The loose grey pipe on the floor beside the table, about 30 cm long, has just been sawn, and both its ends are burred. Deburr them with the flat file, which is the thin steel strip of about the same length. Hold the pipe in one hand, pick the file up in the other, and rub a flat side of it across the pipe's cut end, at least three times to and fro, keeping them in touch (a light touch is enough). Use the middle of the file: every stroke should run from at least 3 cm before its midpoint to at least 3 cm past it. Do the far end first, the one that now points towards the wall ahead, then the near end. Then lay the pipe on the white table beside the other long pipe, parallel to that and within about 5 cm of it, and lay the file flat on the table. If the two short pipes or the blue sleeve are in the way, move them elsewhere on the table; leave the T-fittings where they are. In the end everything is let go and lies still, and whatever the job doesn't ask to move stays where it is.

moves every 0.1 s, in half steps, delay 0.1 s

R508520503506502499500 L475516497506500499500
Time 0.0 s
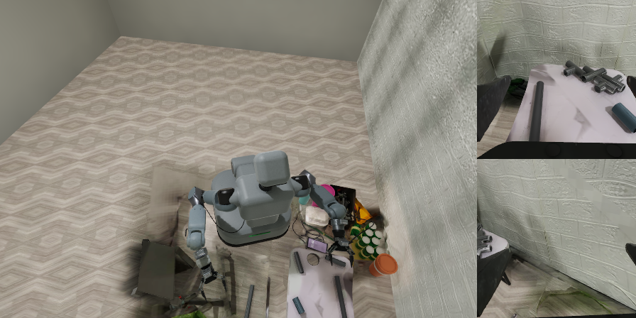C552 R478846300541526412409501458101e439854452 L641844334492525403400498508101e620858487

R517540507511506498500 L450532493508502499500
R531568515518508499495e483478513 L412548488514504498491e522476514
R541582518523508499495e474472508 L396562486518502499491e537474510
R547594524527508500493 L375568488521506498487
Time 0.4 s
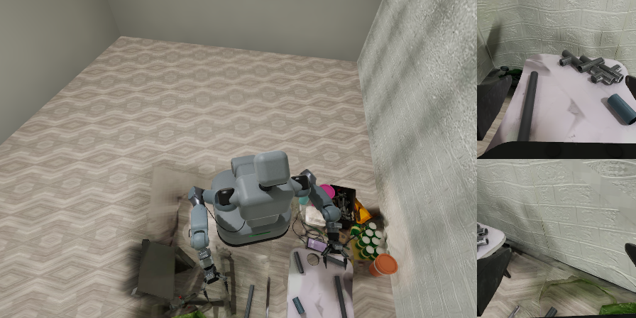C552 R480855301536533413407505464099e439854453 L632852332494532405400499506097e622857487

R546592522526508499495 L375568488520506500491
R547586520524508498494e489502485 L376562483518506499488e581490450
R544586518524510498500e482500477 L377562482520506500492e625474425
R545590520526508499494 L376568486521508498489
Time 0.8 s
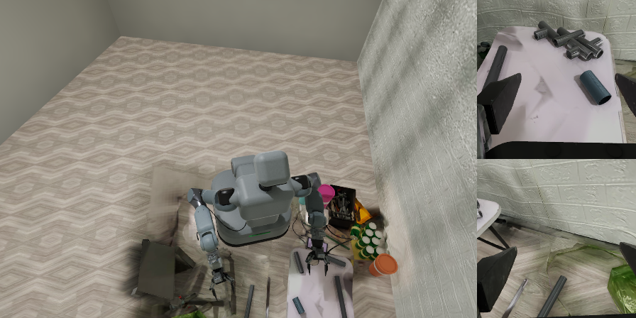C552 R488874305529549418404511473092e437853451 L610866329493546411400499507083e632856480

R547590520527508497500 L378568487520508497493
R544590518525510496494e485510457 L381572487520508497489e558520357
R541592518524508501500 L385574487521508498492e530528351
R540594520526510499494 L393580491522506497488
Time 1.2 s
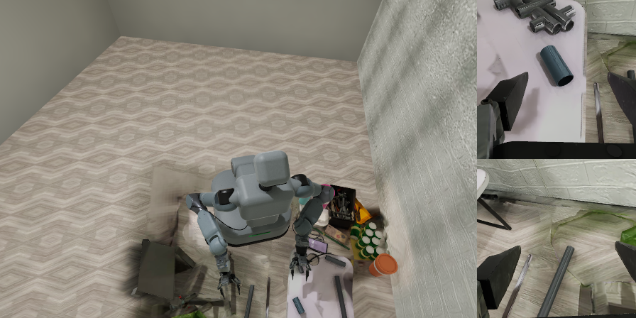C552 R496892309524563426403517482086e436856444 L587880327492559419400499510071e647858457

R541592518526510499500 L396586493522506497491
R541592518526510499494e513528452 L406596500522506497487e462538403
R541592518524510498500e522532454 L419604505524504495491e460530419
R540592517524510498494 L433612513519502494491
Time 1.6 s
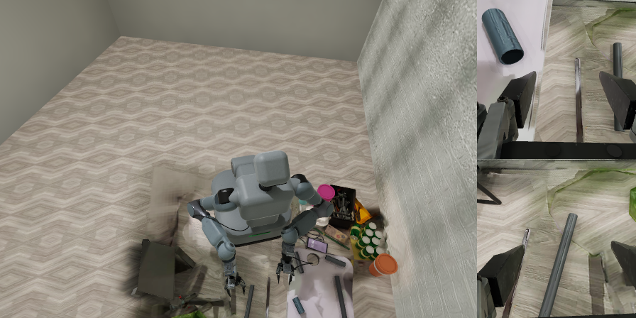C552 R503910312519575437402519493080e439862435 L568898326491571430401499512057e642865436

R541594518526510499500 L441616519514502498495
R540594517526510499494e538534456 L457626531508502499500e493504490
R540594517526510499500e530528450 L468630536e504498495
R535594516524510501494 L485632541
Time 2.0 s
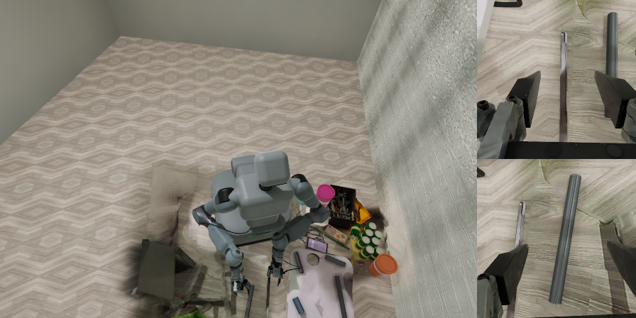C552 R511928316516585450402521504073e447869428 L557920330491576435401499513051e637869431

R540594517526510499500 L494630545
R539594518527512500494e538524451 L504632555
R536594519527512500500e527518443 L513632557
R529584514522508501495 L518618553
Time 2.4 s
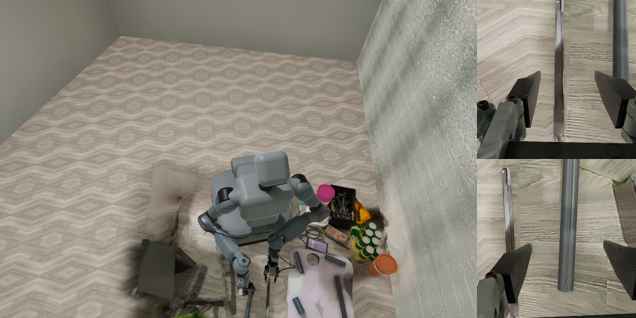C552 R519947320513593465403520516067e455875420 L555944337490575435401499513051e637869434

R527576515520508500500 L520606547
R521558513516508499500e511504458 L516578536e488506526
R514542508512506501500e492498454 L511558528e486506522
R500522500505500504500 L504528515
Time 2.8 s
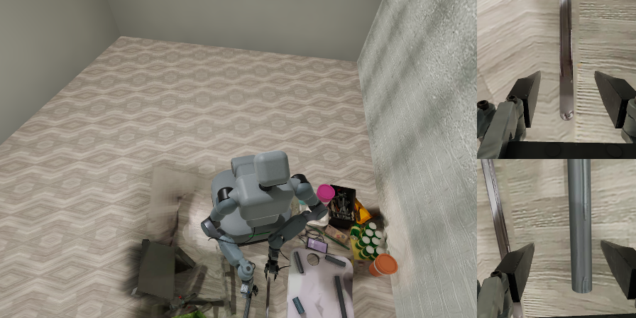C552 R524960323513596476405518524063e460877413 L558962345491576436401500514051e636870438

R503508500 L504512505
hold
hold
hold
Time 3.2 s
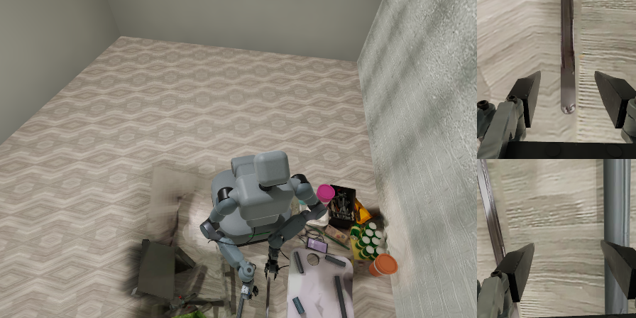C552 R525961323512597477404517524063e459876410 L559964346491576436401500514051e635870439

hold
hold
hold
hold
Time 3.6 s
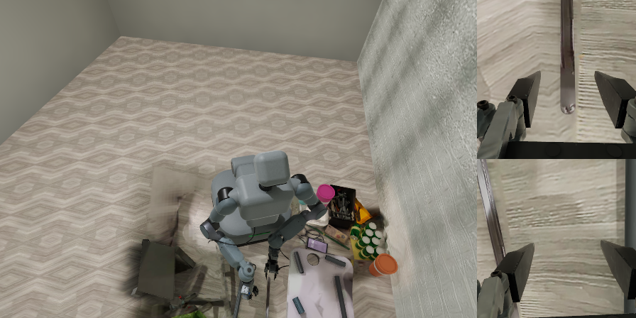C552 R525962323512597477404517524063e458876410 L559964346491576436401500514051e635870439

R476500502 L499506502500500500494
R452500504 L499512502500500500494
R417506508e417462498 L498522503500500500493
R403508513e399448495 L498530503
R418530510500498503494 L498534506501502498495
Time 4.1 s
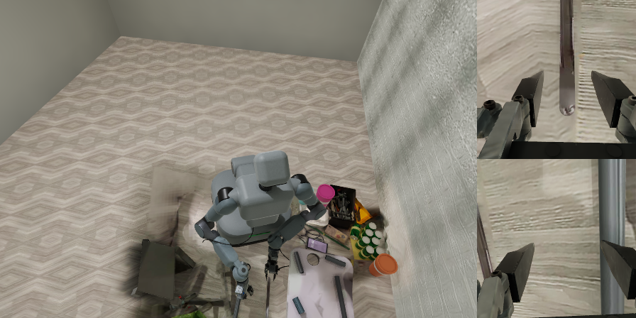C552 R514962323512597477405518524063e450872410 L558967346491576436401500513044e634871439

R462550512500498500494 L501534506
R486560509502500501492 L500530503501502498495
R487558511503500502495e492494474 L502526501
R499542504503500500495e490492470 L501518498
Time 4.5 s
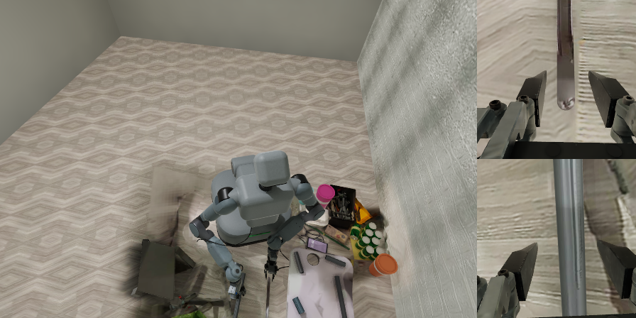C552 R506971325512597477404517523056e443868409 L558973347491577436401500514039e632872439

R496528499 L500512500
R499516502 L498504499
R500506503 L501502498
hold
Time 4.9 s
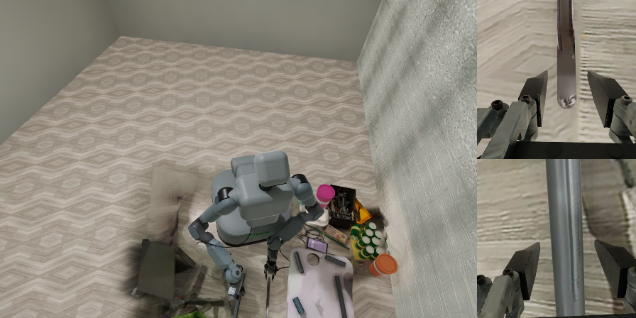C552 R505976325512597478404517523052e442868405 L558975348491577436401500514037e631872438

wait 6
L500506500
L500512500
L500510500
L498508499
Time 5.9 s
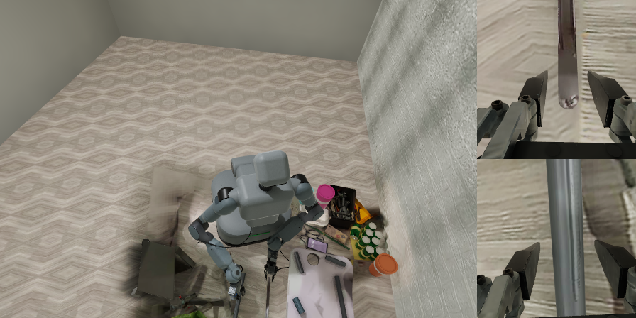C552 R505976325512597478404517523052e442868405 L558977347491577436401500515037e631873438

L498510499
L497508500
L499510502
L497512500
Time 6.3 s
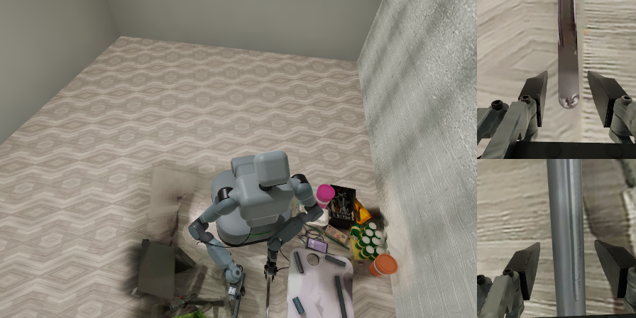C552 R505976325512597478404517523052e442868405 L558978347491577436401501515037e630873438

L500510500
L500500500
L500500500500500500500
hold
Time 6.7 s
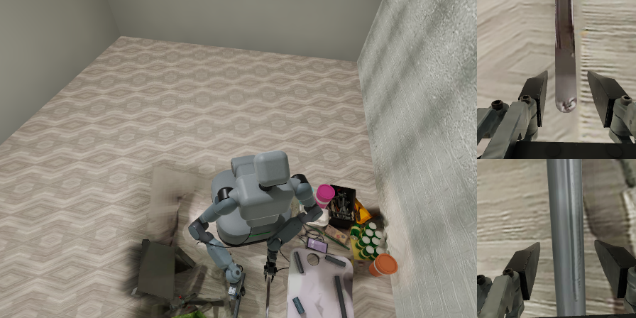C552 R505976325512597478404517523052e442868405 L557979347491576436401500515037e629873437

hold
R498500499500500500460 L500502503500500500463
R500498500500500500460 L499502502500500500463
R500498500500500500460 L500502503500500500474
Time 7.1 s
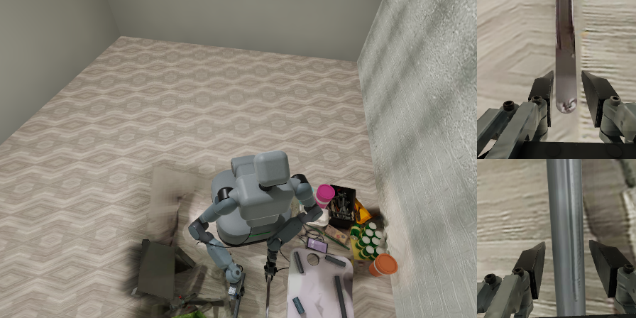C552 R505976325512597478404517523035e442868405 L558979346490576435401500515023e629873437

R500500500500500500473e493494492 L500502503500500500482
R498500499498500499473e493494492 L500502503500500500482
R500500497500500500473 L500502503500500500482
hold
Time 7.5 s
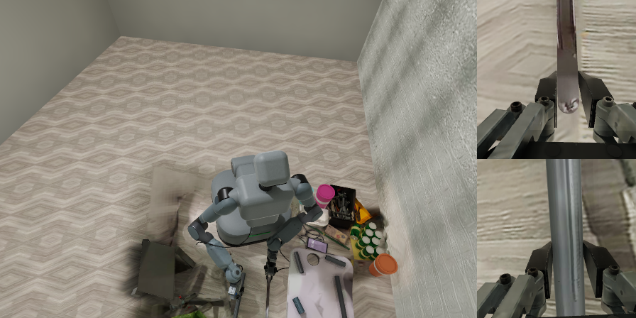C552 R505976325512597478404517524028e441867405 L558979346490576435401500515019e629873437

hold
hold
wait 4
L500472500
L500442497
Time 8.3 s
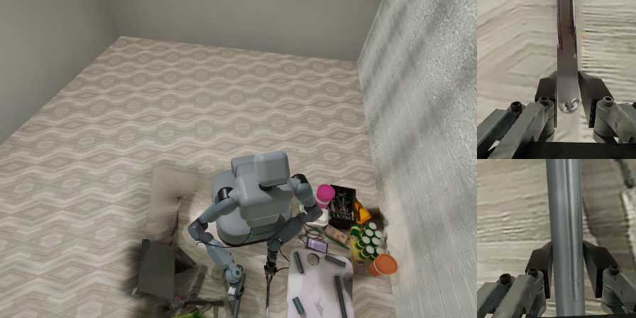C552 R505976325512597478404517524028e441867405 L558978347491576436401500515019e630873437

R502470501 L491394476
R503440500e470480493 L481364459
R510406493485486504490e454466496 L475350437496500505490e508496499
R517390487474472508490 L474354424e493504490
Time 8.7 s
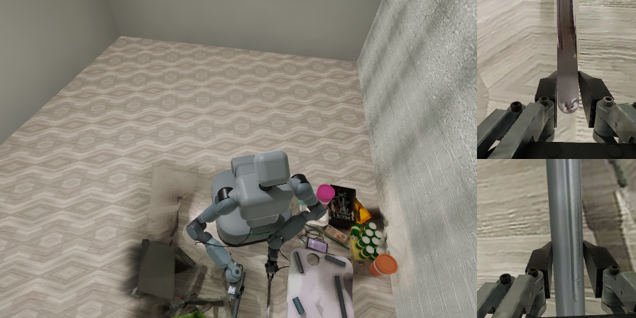C552 R505969325511597477404516523028e438865404 L558961345492578437401502515019e634871438

R530388497470464510490 L476358418495498504490
R531392498467462511490 L474360421495498504490
R533394499467462511490 L478356419495498504490
R533392499467462511490 L482356423493500502490
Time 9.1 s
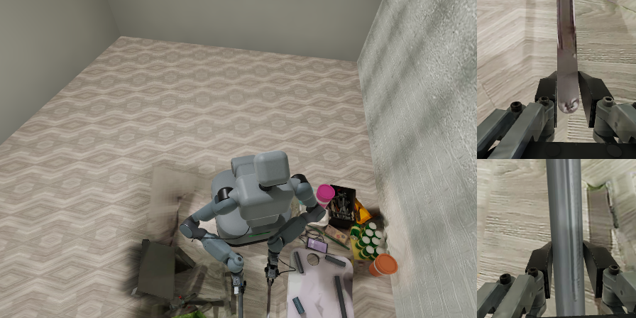C552 R508947322510591459400509496028e429857404 L554937332492578438401501515019e632872434

R537392497467462511490 L499356430493500502490e503494432
R540394497467460511490 L512354439495500504490e521482421
R549396494467460511490e473460470 L537356450485506514490
R554394487466462512490e481466461 L546364464477510528490
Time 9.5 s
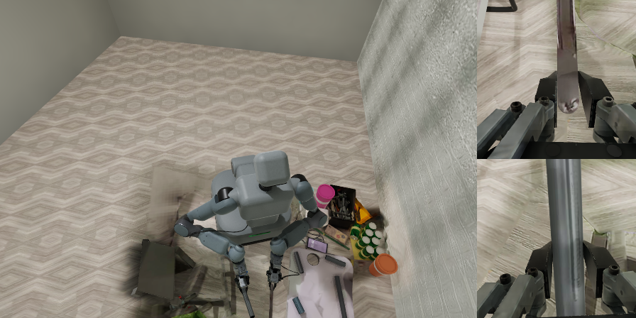C552 R514927320515580442405496469028e422849401 L554911321488577437401498516019e635869424

R561400485466462512490 L575382488474514535490
R562408483467462511490 L580382499472516541490e664342581
R561420485469462512490 L603396516474516538490e647312601
R559426484468462514490 L603400521474516538490
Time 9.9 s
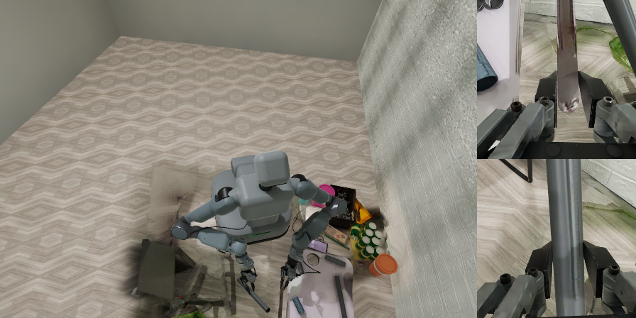C552 R525908316526566430418477448028e419844394 L568889320462559428407475528019e661846435

R562430483466462512490e498476452 L604414524477514535490
R564430480466462512490e499474447 L602424523479514532490
R570430479466462512490 L596434521480512530490
R573428479466464512490 L593440519483510527490
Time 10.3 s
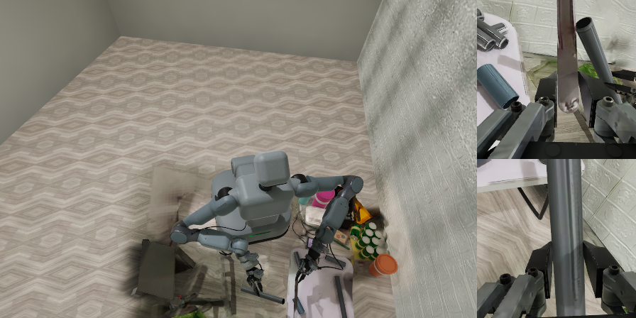C552 R538894312540552424437455436028e419840385 L587871325441533427421457544019e676811450

R574432477468464514490 L575454516485510524490
R577432472468462514490 L564458510483510523490
R570438472470466510490 L541472505486508522490
R561446475473472510490 L527488500489506519490
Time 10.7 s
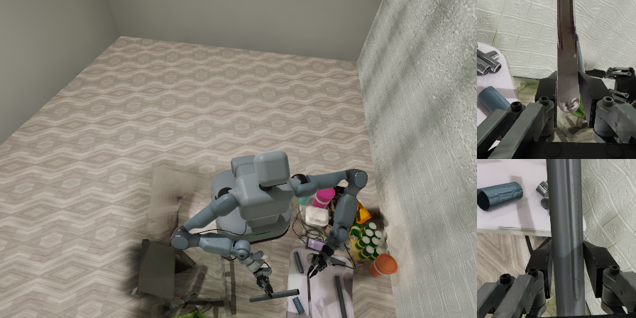C552 R553881308556539427460435435028e422837376 L600861329430513429434449556019e677800452

R545462483480480507490 L501496496489506519490
R532470486485484504490 L492502491491506516490
R516486495493492502490 L483504490492504511490
R505492496 L482504487491502508490e486564502
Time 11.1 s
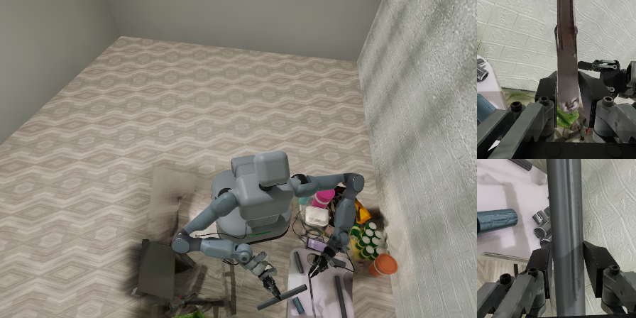C552 R561874305564533430472426439028e424835370 L600861329426500432443445561019e676810452

Re502492491 L488500493495502506490e490544503
R502496501e500490493 L498494496
R502496501 L501492496
L498492499
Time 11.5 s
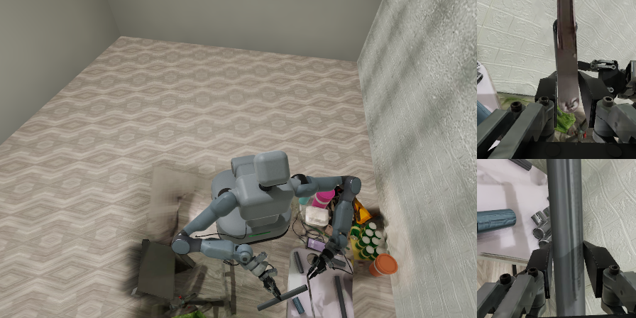C552 R561873304564533430472425439028e424834369 L598863328426496433446444563019e674817452

R502496501 L498492499
R500496500 L498492499
R500496500 L497492498
L497492498
L498492499
L498492499
L497492498
L497492498
L497494498
L497494498
L498492499
L498494499
L498494499
L497494498
L497494498
L498494499
L498494499
L498494499
L498494499
L498494499
L498494499
L498494499
L498496499
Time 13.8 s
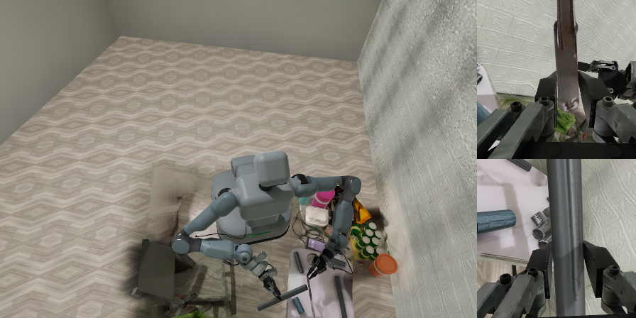C552 R561873305564533431472425439028e424833369 L598862328426496433446444563019e674817452

hold
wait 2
L494502498
L490506497
L487510498
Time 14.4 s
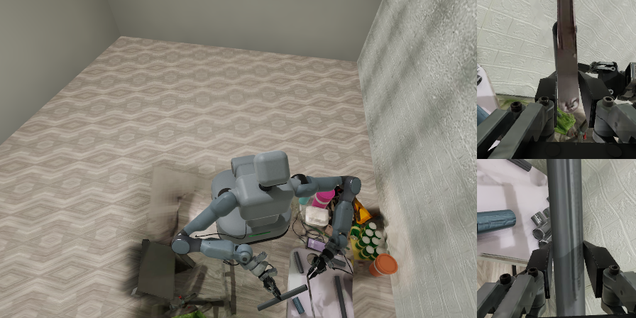C552 R561873305564533431472425439028e424833369 L598862327426496433446445564019e674817452

L487510498
L491508498
L491508498
L488510496
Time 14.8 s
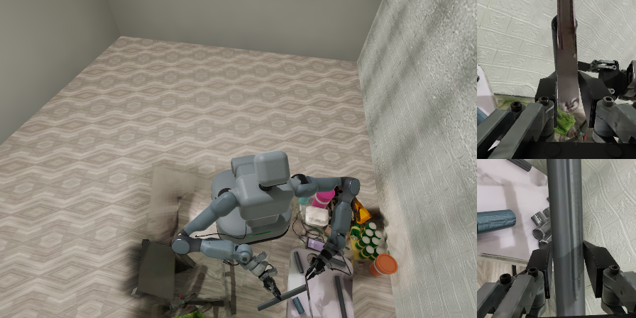C552 R561873305564533431472425439028e424833369 L596863327426495433446445564019e673820452

L485510497
L487512498
R505500504 L500500500
R506498505 L500500500500500500490
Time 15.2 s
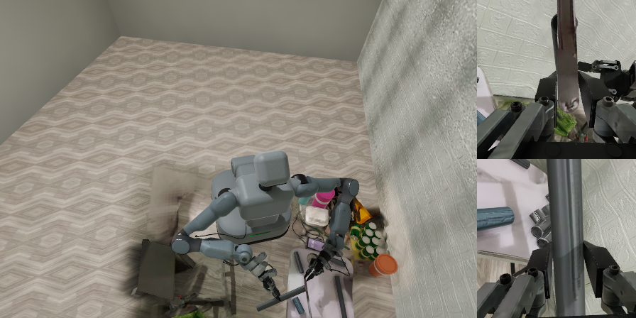C552 R561873304563533430472425440028e424833369 L594864326426495433446445563019e673822451

R506498505
R503498502 L497504500
R503498502 L497504500
R503500502 L506528529505504496490
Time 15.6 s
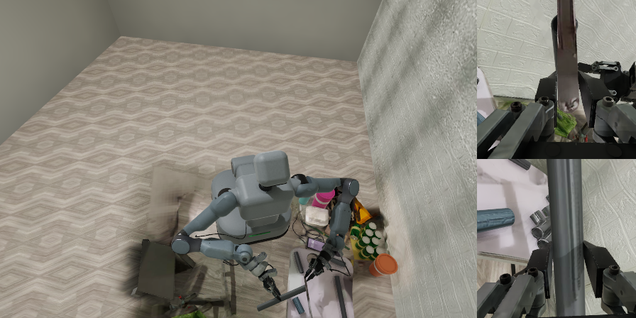C552 R561873304564533430472425440028e424833369 L595863325426495433446445564019e673821452

R503500502 L516550559508508493490
L524580585508506493490
L524594595508502496490
L520590587507502498490
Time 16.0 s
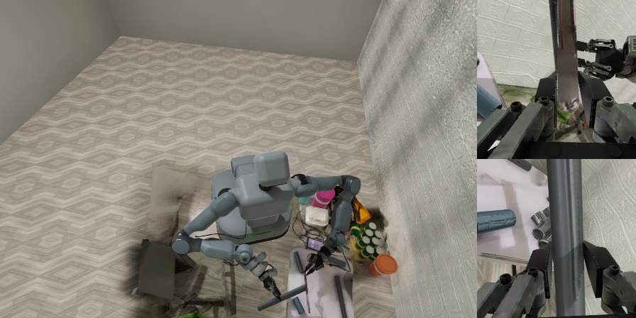C552 R561873304564533431472425439028e424833369 L598872337424498435446446565019e674816453

L520576574507502498490
L505522516505502496490
L492476467505502496490
L481428424
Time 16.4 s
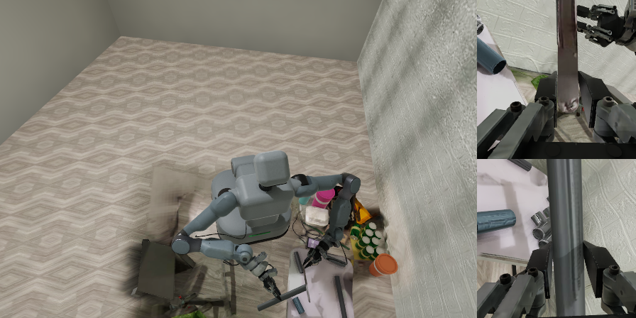C552 R561873304564533430472425439028e424833369 L600882346423502436446444563019e674815455

L475412409500502497490
L476416418500504497490
L478426432e494530491
L495484486501502498490e496512505
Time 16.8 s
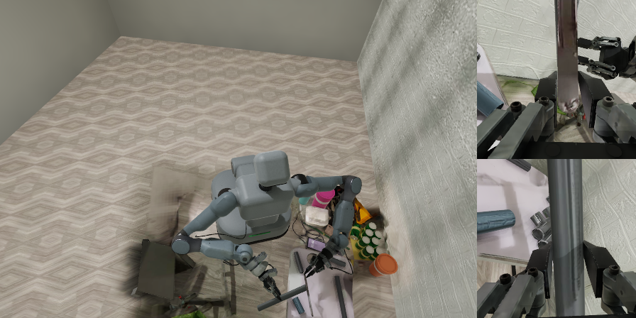C552 R561873304564532430472425440028e424833369 L596867330422505438446444563019e674815452

L508528536501502496490
L519576579506504495490
L524590592505502496490
L524588585507502498490
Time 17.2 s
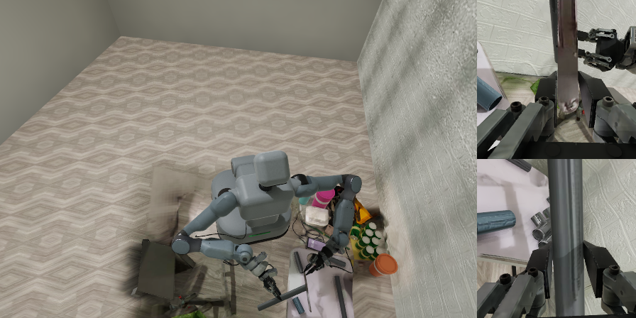C552 R562873304564532431472425439028e424833369 L597872337421506439446446565019e674814454

L521574573507502498490
L507520515
L492476467505502496490
L481428424
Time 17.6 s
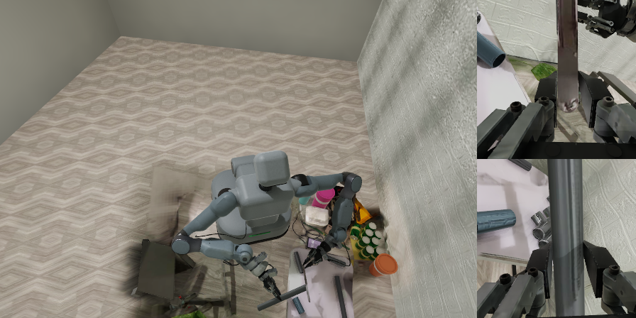C552 R561873304564533430472425439028e424833369 L600882346420510440446444563019e675812455

L476410408500502497490
L477416416
L479428430498504499490e492542487
L495482486501504496490e496516502
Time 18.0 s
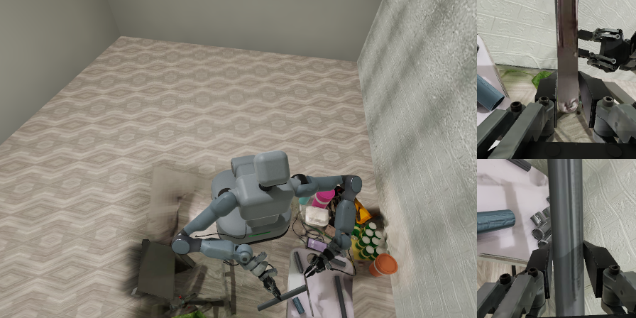C552 R561873304564533430472425440028e424833369 L596867330420513442446444563019e675814452

L511526533
L519576579505502496490
L524590592507502498490
L523586587507502498490
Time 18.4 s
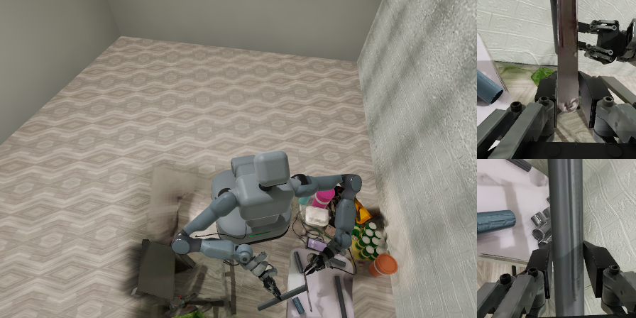C552 R562873304564532431472425439028e424833369 L597872337419514444446446564019e675813454

L521574573505502496490
L507520515505502496490
L495474466505502496490
L482428423
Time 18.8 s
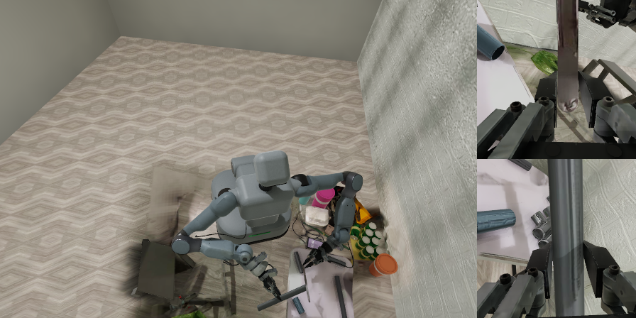C552 R561873304564533430472425439028e424833369 L600882346418518446446444563019e675810455

L476412408498502499490
L476416415500502497490
L481426429500504497490
L495480486500504497490e495518496
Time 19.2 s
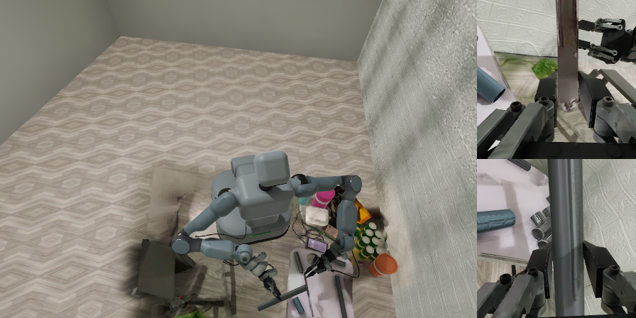C552 R561873304564533430472425440028e424833369 L596867330418521447446444563019e674815452

L511528533500502497490
L520578577505502496490
L524588592505502496490
L523586587507502498490
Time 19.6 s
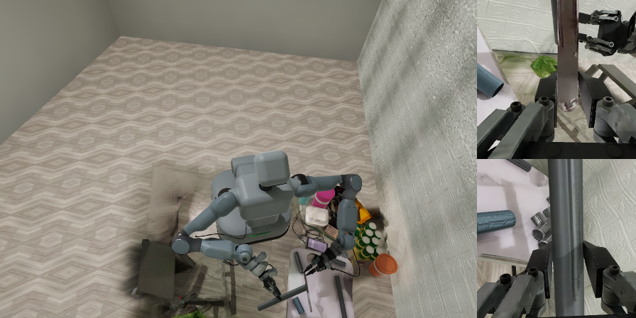C552 R562873304564532431472425439028e424833369 L597872337417521449446446565019e675813453

L518572573507502498490
L504512508505502496490
L488460452505502496490
L477410403
